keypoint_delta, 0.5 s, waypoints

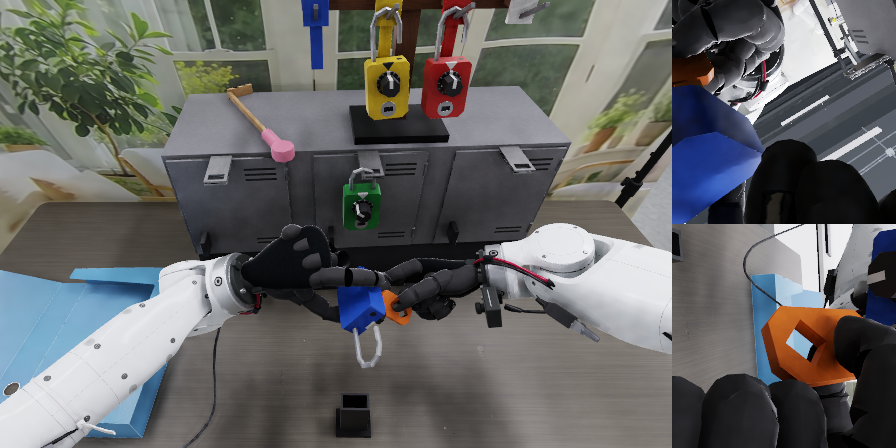R 76 464 328, -78 -18 -59, 52 -72 -47, 4, tips -23 -146 194, -15 -148 186, -16 -120 109, -5 -119 103, 9 -115 89. L 33 431 324, 78 62 -3, 62 -77 17, 54, tips -51 140 180, -32 200 181, -9 140 101, 4 137 77, 16 137 66. Camera 697, 0 69 73, 100 0 0

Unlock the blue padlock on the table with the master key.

R497515508516481484513485494t500500500i500499501r500500500l500500500 L499500500486519497516482505t500500500i500500500l500500500
